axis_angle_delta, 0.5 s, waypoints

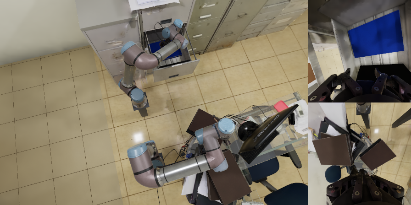R 482 -201 1243, 28 -24 -93, -1 97 -26, 1. L 365 700 929, -33 -11 -94, 93 -23 -30, 84. Camera 39 -107 2306, 6 23 -97, 97 -26 0

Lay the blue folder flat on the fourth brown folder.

right position: 0.0 0.0 0.0; gripper: 0.0
left position: -0.5 0.8 -11.3; rotation: 0.00 0.12 -0.99 12.6; gripper: 8.7
